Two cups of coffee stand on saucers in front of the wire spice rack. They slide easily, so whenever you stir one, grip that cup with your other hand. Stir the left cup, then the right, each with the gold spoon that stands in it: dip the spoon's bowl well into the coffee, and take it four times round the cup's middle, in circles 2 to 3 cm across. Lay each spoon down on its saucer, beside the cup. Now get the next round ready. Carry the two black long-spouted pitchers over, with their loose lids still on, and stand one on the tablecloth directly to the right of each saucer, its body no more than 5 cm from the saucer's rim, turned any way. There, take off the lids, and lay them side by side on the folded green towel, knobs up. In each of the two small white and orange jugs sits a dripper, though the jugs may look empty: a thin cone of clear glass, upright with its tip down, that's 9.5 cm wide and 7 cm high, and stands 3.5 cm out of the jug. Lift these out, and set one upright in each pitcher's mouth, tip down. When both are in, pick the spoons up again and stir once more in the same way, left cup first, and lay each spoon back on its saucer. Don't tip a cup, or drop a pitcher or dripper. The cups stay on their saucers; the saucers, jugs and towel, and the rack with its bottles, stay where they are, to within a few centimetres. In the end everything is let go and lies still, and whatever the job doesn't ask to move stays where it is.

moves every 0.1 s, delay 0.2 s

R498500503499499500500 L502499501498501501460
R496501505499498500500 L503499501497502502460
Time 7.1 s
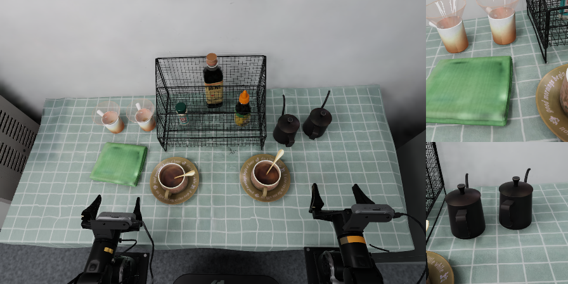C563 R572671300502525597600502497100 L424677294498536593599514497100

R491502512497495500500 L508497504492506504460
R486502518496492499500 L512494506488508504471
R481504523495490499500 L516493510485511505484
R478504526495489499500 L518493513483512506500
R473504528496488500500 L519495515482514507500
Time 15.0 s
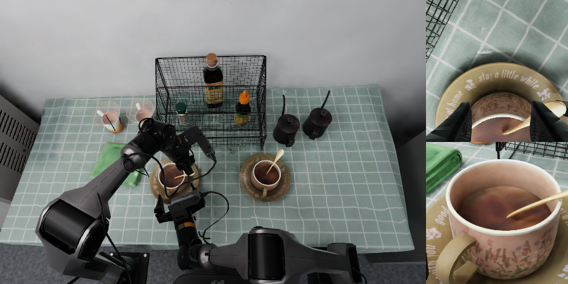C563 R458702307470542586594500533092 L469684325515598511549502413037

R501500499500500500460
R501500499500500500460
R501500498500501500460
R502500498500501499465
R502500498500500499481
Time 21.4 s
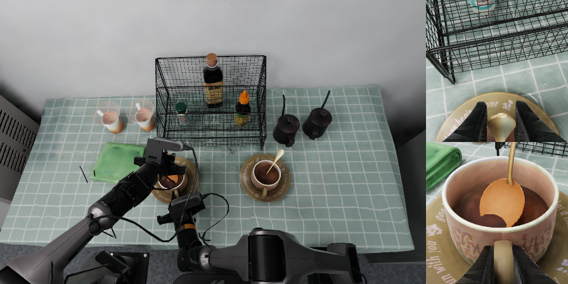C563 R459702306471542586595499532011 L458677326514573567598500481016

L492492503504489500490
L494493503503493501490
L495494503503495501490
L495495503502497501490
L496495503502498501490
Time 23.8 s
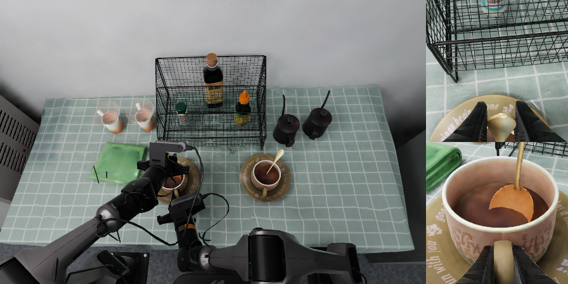C563 R459702306471542586595499532011 L458678329510572569599499487016

L485502496
L487502485
L496502478
L504502476
L513502482
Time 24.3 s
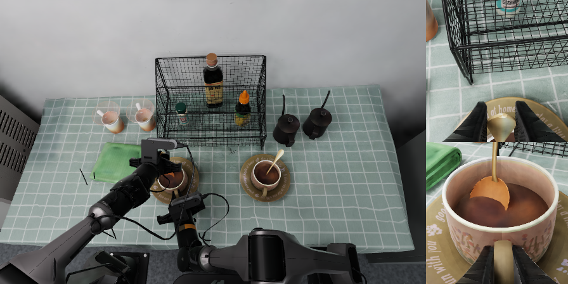C563 R459702306471542586595499532011 L452678327510572569599499486016

L517502489
L516502502
L515502512
L507501519
L499502521
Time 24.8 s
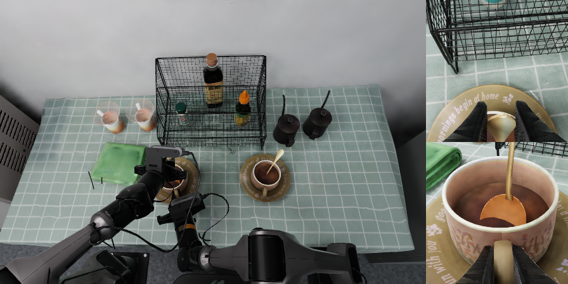C563 R459702306471542586595499532011 L458678324511572569599497486016

L489502515
L484502508
L485502496
L487502486
L496502478
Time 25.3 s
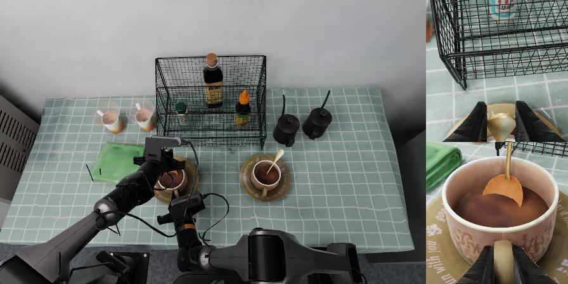C563 R459702306471542586595499532011 L454678329510572569599500486016

L504502476
L513502482
L517502489
L517501501
L515501512
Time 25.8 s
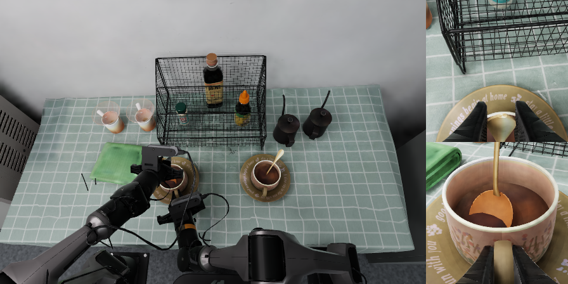C563 R459702306471542586595499532011 L456678323512572569599498486016

L507502519
L499502521
L489502515
L484502509
L485502496
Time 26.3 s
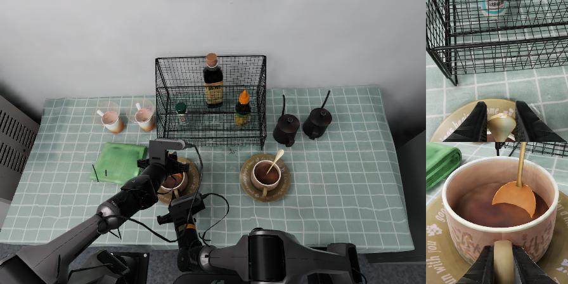C563 R459702306471542586595499532011 L456678330510572569599499487016

L487502485
L496502478
L503502476
L513502482
L517502489
